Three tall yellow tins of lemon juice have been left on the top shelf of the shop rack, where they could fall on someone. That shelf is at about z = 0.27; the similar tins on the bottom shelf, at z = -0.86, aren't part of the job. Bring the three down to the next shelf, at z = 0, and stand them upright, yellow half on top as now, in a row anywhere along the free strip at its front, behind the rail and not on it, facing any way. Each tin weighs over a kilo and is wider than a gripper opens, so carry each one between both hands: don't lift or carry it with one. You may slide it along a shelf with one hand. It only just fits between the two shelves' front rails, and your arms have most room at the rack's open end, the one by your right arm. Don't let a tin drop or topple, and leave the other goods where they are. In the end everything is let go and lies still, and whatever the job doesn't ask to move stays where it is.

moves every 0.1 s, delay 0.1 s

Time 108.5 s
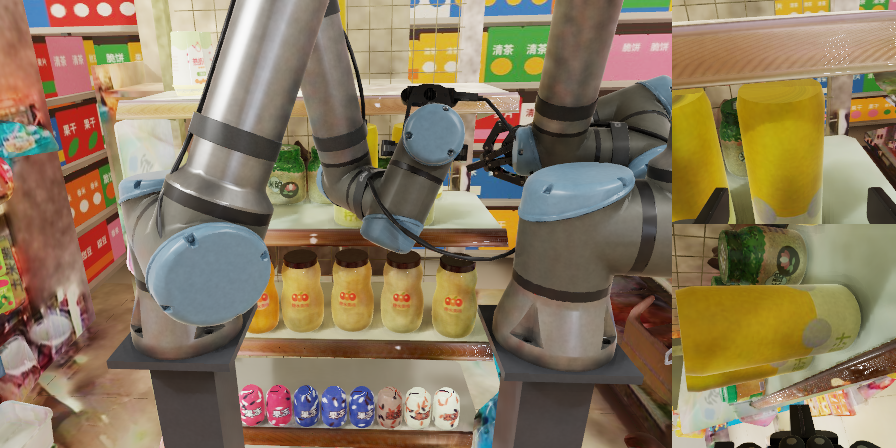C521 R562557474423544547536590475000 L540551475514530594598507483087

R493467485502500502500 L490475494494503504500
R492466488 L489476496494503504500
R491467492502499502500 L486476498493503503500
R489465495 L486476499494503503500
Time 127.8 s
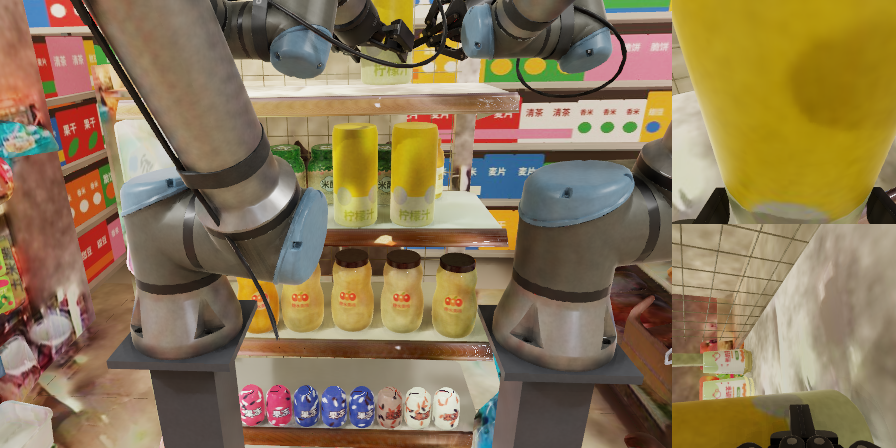C521 R538505498423538551538592488000 L524511488542548577588500452087

R507500483 L510498485
R506501484 L509499485
R506500484 L508498486
R506501484 L509498485
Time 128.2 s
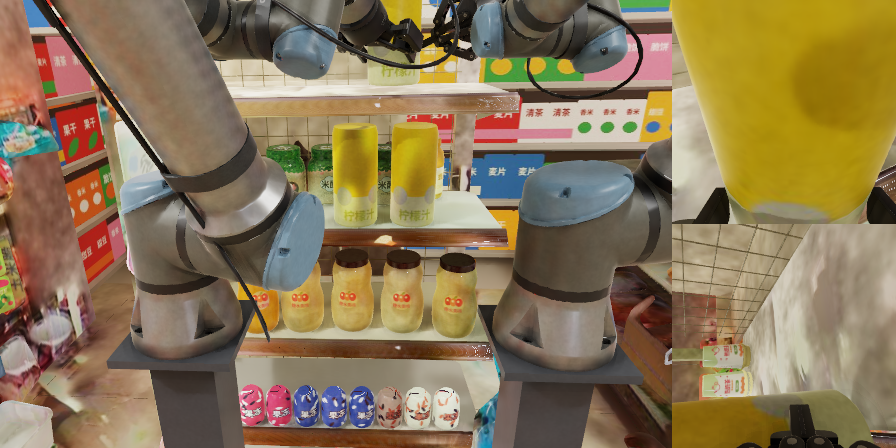C521 R541505492423539551538592488000 L527511483542548577588500452087

R506500483 L509498485
R506500483 L509498485
R507500483 L509498485
R507500483 L509498485
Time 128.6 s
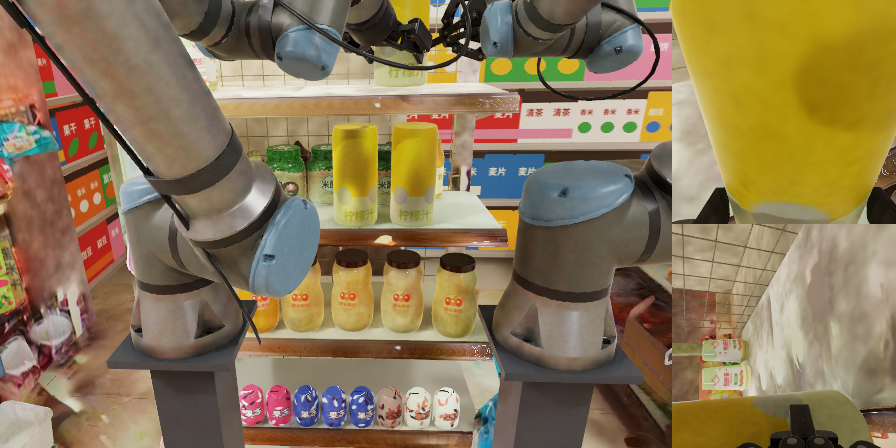C521 R544505487423539551538592488000 L530511478542548577588500452087

R506500485 L509498486
R506500485 L509498486
R506501484 L509498486
R507501483 L509498485
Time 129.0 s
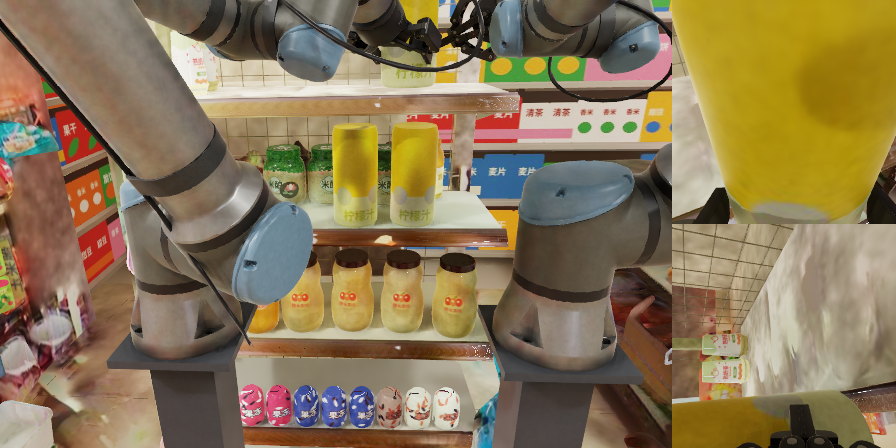C521 R546505482423539551538592488000 L532511473542548577588500452087

R507501484 L509498485
R506500484 L509498486
R506500484 L509498486
R506500485 L508498487
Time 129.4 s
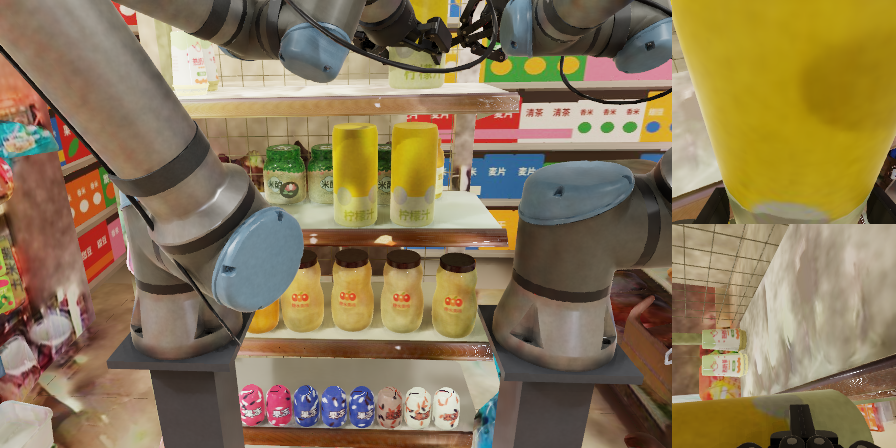C521 R549505477423539551538592488000 L535512467542548577588500452087

R506502486 L508500487
R506505487 L509502488
R507509489 L509506491
R506511491 L509508493
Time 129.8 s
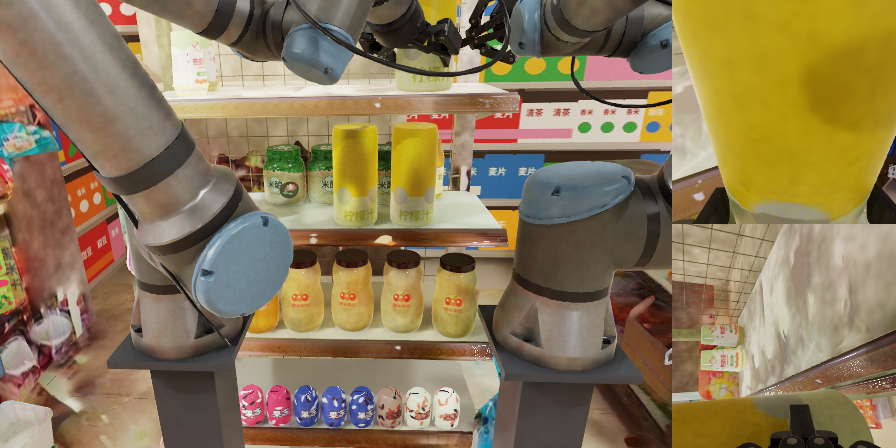C521 R552507472423539551538592488000 L538513463542548577588501452087

R505514494 L508511496
R504515496 L507513498
R504516497 L507514499
R503516498500498501500 L506514499501499500490
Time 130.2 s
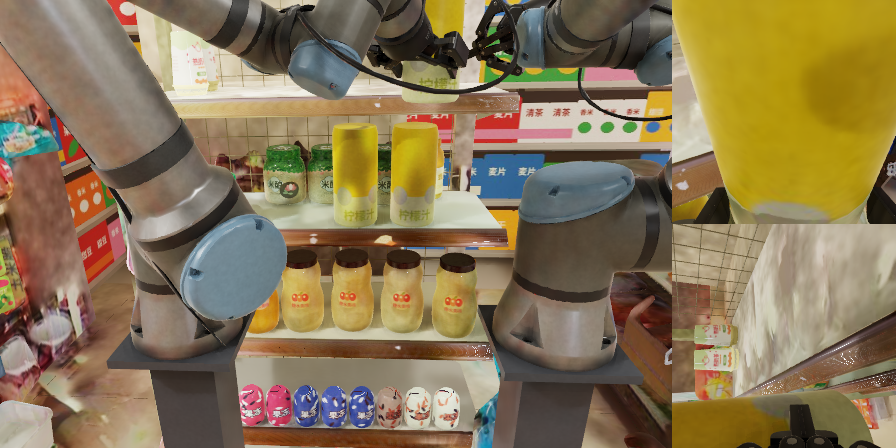C521 R554512471423539551538592488000 L540518462542548577588501452087

R503516498 L506514499
R503516498 L506514499
R504516497 L507514499
R503513498 L506511499
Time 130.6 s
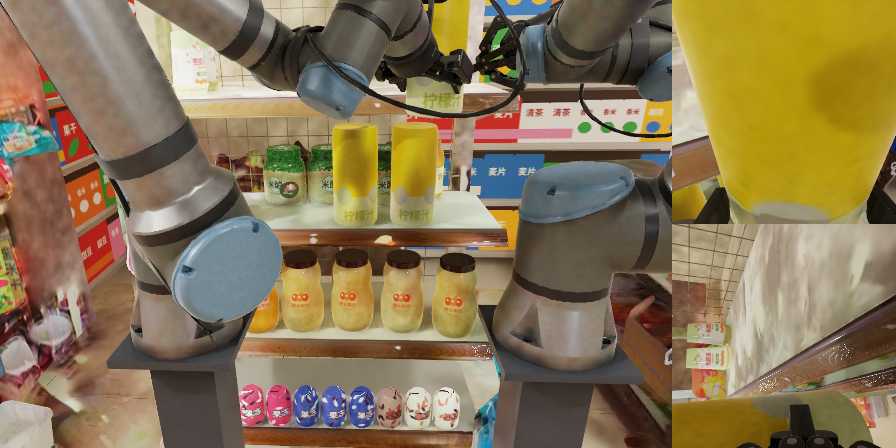C521 R556518471423538551538592489000 L542524462540548578588501453087

R503513498499498501500 L506511499
R502514498 L506512499500499499490
R503516498 L507514499
R503516498 L507514499
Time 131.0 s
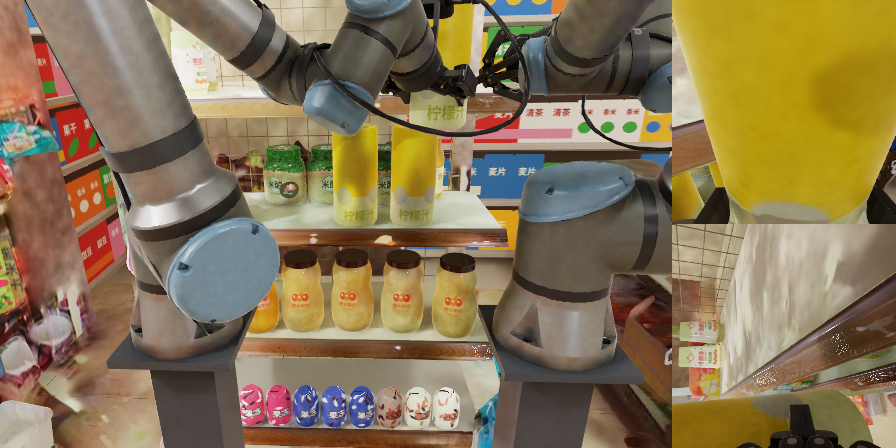C521 R557523471422538549538592488000 L544529462539548578589501454087

R503515498 L507513499
R503516498 L507514499
R503516498500498500500 L507514499
R503514497 L506512499
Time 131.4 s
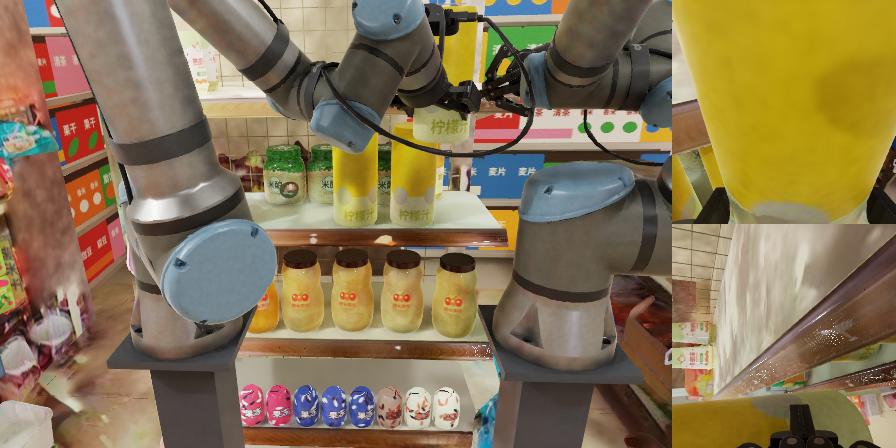C521 R559529471422539549538592489000 L545535462539548578589501455087

R503513497 L506511499500500499490
R503514498 L507512499
R503516498 L507514499
R503516498 L507514499500499499490
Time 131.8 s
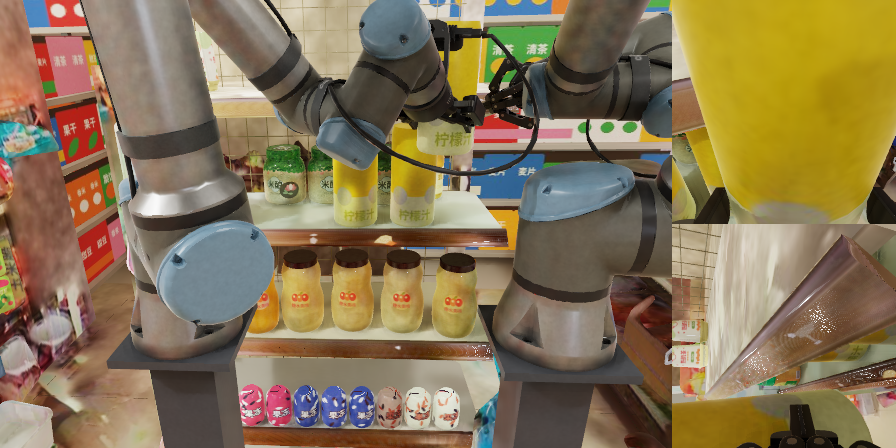C521 R561534471422539549539592489000 L547540462539548578589501455087

R503515498500498501500 L507513499
R503515498 L507513499
R503515498 L507513500
R503514498 L506512499
